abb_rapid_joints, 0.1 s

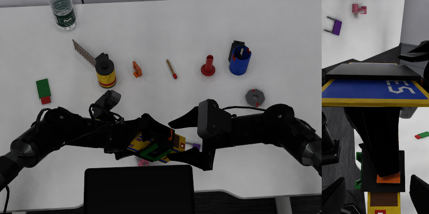R joints 25 74 -39 77 52 -103, 188 -32 222, 8 90 -43, 99 -13 -10, 70. L joints -31 79 -43 -73 45 14, 201 14 199, 8 -83 -56, 3 -56 83, 85. Camera -193 17 1144, 45 -2 -89, -5 -100 0
T_ROB_R: MoveAbsJ [25.4,74.5,-39.1,77.5,51.9,-102.6], vmax, fine, tool0;
T_ROB_R: g_MoveTo 70.2;
T_ROB_L: MoveAbsJ [-30.7,79.2,-42.5,-72.9,45.3,14.4], vmax, fine, tool0;
T_ROB_L: g_MoveTo 85.0;

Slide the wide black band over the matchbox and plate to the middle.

T_ROB_R: MoveAbsJ [27.0,76.1,-39.2,79.0,50.3,-103.6], vmax, fine, tool0;
T_ROB_R: g_MoveTo 69.3;
T_ROB_L: g_MoveTo 72.7;
